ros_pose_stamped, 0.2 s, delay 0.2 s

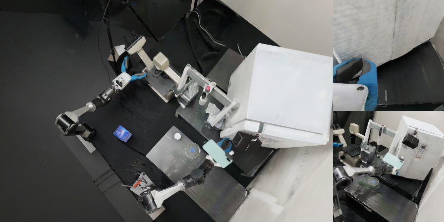R 515 -99 90, 90 -9 -43, -9 -100 2, 8. Camera 198 68 1409, 15 15 -98, 71 -71 0
pose: {position: {x: 0.5149, y: -0.0993, z: 0.0896}, orientation: {x: 0.844, y: -0.035, z: 0.535, w: 0.032}}
gripper: {position: 0.0075}

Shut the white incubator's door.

pose: {position: {x: 0.5195, y: -0.0968, z: 0.0844}, orientation: {x: 0.846, y: -0.035, z: 0.532, w: 0.027}}
gripper: {position: 0.0078}
